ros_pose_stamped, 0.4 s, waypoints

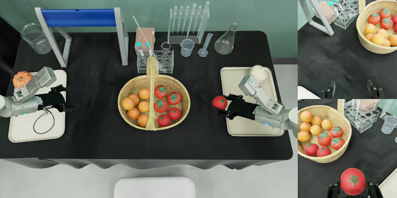R 414 -236 135, 45 61 -65, 81 -59 0, 49. L 422 293 148, 42 -55 -72, -81 -58 -3, 70. Camera 153 -1 857, 35 3 -93, 3 -100 -2
right_pose: {position: {x: 0.4139, y: -0.2364, z: 0.1347}, orientation: {x: -0.811, y: -0.410, z: -0.372, w: 0.191}}
right_gripper: {position: 0.0488}
left_pose: {position: {x: 0.4225, y: 0.2928, z: 0.1477}, orientation: {x: 0.822, y: -0.427, z: 0.340, w: 0.160}}
left_gripper: {position: 0.0695}

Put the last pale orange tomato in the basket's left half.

right_pose: {position: {x: 0.4319, y: -0.1499, z: 0.1356}, orientation: {x: -0.799, y: -0.417, z: -0.384, w: 0.200}}
right_gripper: {position: 0.0086}
left_pose: {position: {x: 0.4157, y: 0.4476, z: 0.1210}, orientation: {x: 0.855, y: -0.356, z: 0.351, w: 0.137}}
left_gripper: {position: 0.0705}
